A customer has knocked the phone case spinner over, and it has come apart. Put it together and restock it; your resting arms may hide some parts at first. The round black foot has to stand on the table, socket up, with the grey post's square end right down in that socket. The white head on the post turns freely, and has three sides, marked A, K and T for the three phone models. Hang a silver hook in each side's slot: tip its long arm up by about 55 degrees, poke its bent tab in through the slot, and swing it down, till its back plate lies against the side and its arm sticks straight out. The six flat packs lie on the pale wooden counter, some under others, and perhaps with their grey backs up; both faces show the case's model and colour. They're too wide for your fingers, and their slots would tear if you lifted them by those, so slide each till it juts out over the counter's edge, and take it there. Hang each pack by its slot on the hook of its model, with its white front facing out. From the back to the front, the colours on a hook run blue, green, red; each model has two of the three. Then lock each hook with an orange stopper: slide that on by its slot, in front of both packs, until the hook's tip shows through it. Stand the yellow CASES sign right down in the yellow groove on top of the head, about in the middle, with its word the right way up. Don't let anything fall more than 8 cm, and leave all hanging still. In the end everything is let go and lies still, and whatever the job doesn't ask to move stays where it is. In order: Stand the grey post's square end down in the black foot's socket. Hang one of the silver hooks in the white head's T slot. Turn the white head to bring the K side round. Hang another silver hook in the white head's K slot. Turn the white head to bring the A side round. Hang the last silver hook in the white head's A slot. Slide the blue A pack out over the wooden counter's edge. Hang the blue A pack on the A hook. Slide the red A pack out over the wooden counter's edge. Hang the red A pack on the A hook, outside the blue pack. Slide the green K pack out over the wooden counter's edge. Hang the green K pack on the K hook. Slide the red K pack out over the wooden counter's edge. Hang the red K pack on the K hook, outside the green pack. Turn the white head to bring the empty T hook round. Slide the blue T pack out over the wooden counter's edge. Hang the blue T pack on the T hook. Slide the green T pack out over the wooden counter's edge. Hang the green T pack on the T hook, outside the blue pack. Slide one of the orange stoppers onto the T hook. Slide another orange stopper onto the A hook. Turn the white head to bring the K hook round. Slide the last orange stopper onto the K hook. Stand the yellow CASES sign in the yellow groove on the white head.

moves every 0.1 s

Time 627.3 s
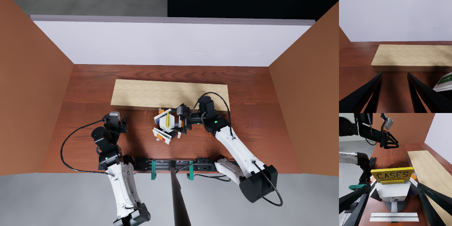C570 R511667298408539504507506600098 L442674308504537593600500495049

R525484504505504502500
R527484507506508502500
R531489512505514501500
R534496514502518500500
R537506514498521498500
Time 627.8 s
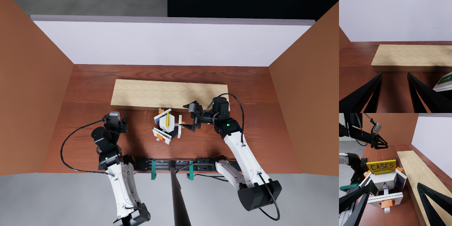C570 R524663303410537523524498597098 L442674308504537593600500495049

R539511515496523497500
R540512514496524498500
R541512513496525498500
R541512511496526499500
R541512510496526499500
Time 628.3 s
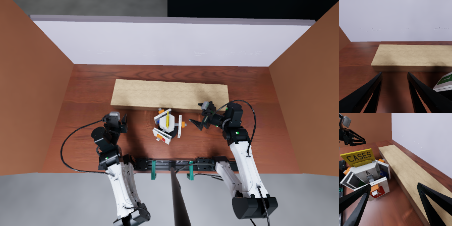C570 R541665309424540551555497584098 L442674308504537593600500495049

R542513508496526500500
R542513508496526500500
R542514506496526501500
R543514504497526502500
R543514501497526502500
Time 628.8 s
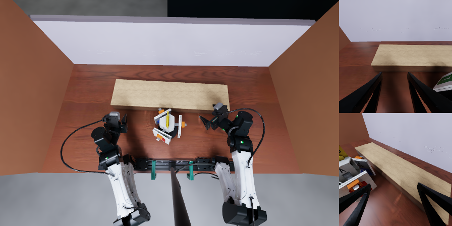C570 R559668311446540574580497560098 L442674308504537593600500495049

R543513500497526502500
R542513498498526503500
R543513497498527503500
R543515494498527504500
R541514494498525503500
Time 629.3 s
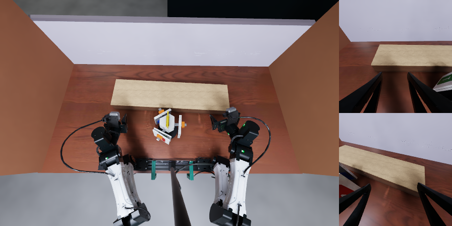C570 R576670309474539588596497529098 L442674308504537593600500495049

R529511495499518503500
R524510495499516503500
R522510494499515503500
R522509494500514503500
R519509495500513503500
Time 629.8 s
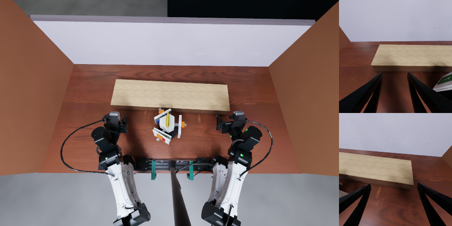C570 R585672307492538592599497510098 L442674308504537593600500495049

R513508496499509503500
R511508496499508503500
R511508496499507502500
R510508496499507502500
R510507496500507502500
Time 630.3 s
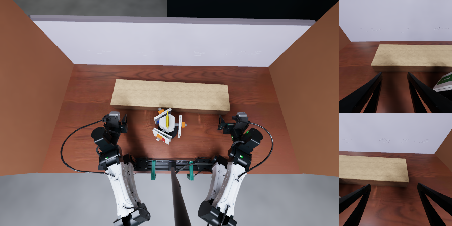C570 R589673306499537593600498501098 L442674308504537593600500495049

R510508496500507502500
R509507497500507502500
R506507498499505502500
R504506498499504502500
R503506499499503502500
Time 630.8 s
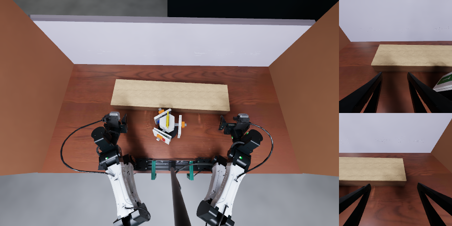C570 R591673305504537593600498497098 L442674308504537593600500495049

R502506499499502502500
R502506499
R502506499
R502506499
R501506499
